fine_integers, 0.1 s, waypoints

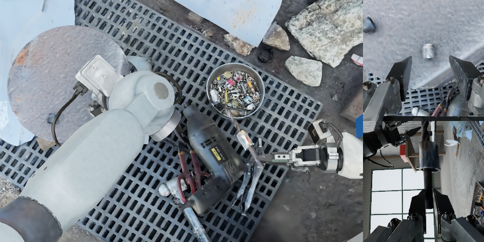R 283 -24 324, 50 87 3, 1 3 -100, 10. L 550 197 357, 46 14 -87, 37 -93 4, 45. Camera 167 228 1373, 24 -14 -96, -50 -87 0
28335,-2354,32373,-14983,4055,-4035,1021,54986,19689,35693,-29354,-5754,-7708,4492

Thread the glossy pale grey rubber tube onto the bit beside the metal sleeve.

28317,-2332,32344,-14991,4050,-4025,0,55370,19846,35142,-29270,-5875,-7745,4458
